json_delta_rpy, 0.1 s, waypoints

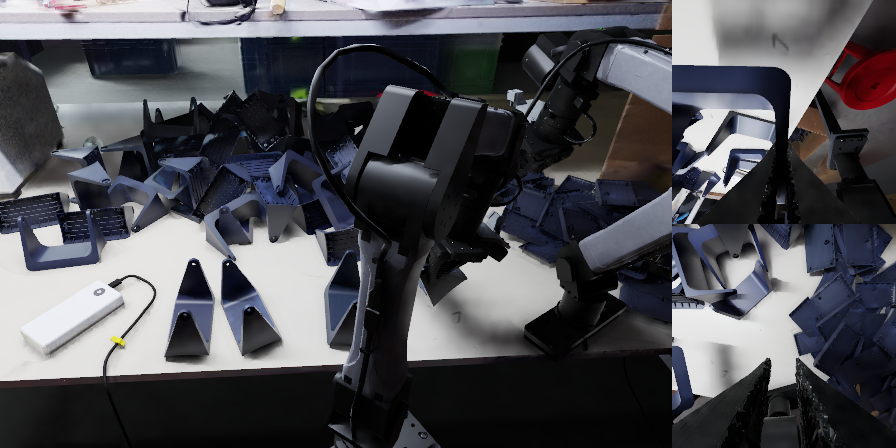R 192 -285 211, 31 -13 -94, -28 -96 5, 29. L 132 -5 129, 11 23 -97, -97 23 -6, 8. Camera -252 432 616, 69 -46 -57, -55 -83 0

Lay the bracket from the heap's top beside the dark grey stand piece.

{"right": {"position": {"x": 0.2, "y": -0.1, "z": 0.5}, "rotation": {"roll": 0.3, "pitch": 0.2, "yaw": 0.2}}, "left": {"position": {"x": 4.6, "y": 42.3, "z": -20.8}, "rotation": {"roll": 20.1, "pitch": -5.4, "yaw": -9.8}, "grip": 0.00}}
